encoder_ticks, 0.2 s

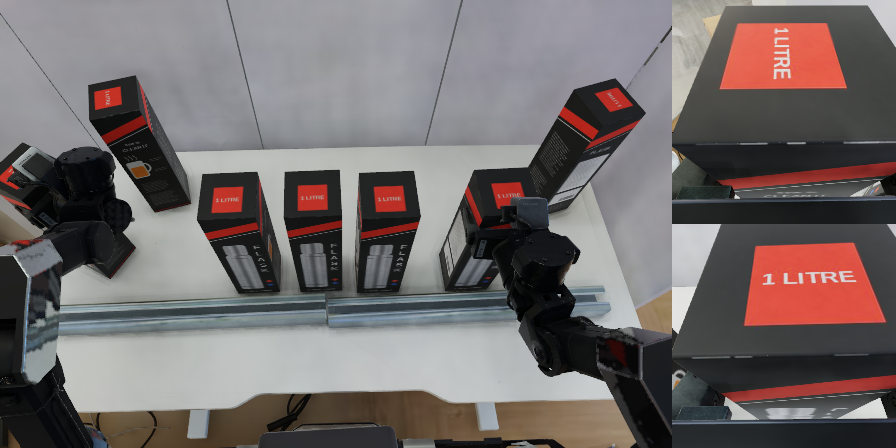R joints 14 96 -28 -51 -12 4, 393 -274 253, 96 1 -26, 1 -100 1, 90. L joints 2 119 -70 -22 56 -23, 466 481 255, 47 84 -26, 87 -49 0, 88. Camera 21 -11 891, 49 0 -87, -3 -100 -1
2203,3139,1732,1468,1917,2091,90,2066,3407,1257,1796,2682,1784,88

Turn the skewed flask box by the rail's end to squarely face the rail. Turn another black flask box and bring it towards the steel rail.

2208,3140,1730,1472,1907,2090,97,2066,3409,1257,1800,2681,1784,97
